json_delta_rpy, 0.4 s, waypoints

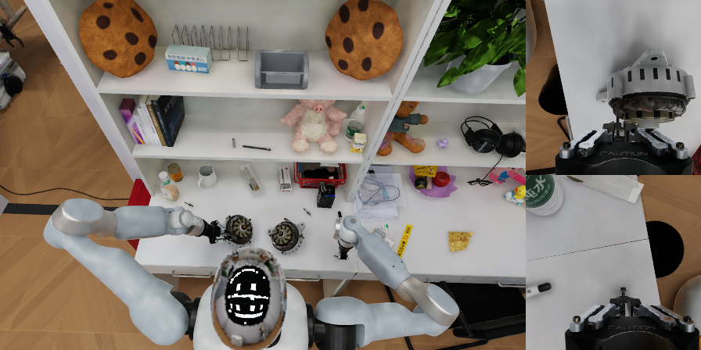R 361 -356 22, 0 -8 -100, -99 16 -1, 10. L 384 124 130, 17 -59 -79, 98 7 16, 13. Camera -143 -26 1368, 57 2 -82, 5 -100 1

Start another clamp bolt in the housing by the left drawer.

{"right": {"position": {"x": -0.7, "y": 1.0, "z": -3.6}, "rotation": {"roll": -0.2, "pitch": 0.1, "yaw": 0.0}, "grip": 0.00}, "left": {"position": {"x": 1.0, "y": 4.6, "z": -6.4}, "rotation": {"roll": 0.4, "pitch": 0.0, "yaw": 0.1}, "grip": 0.00}}
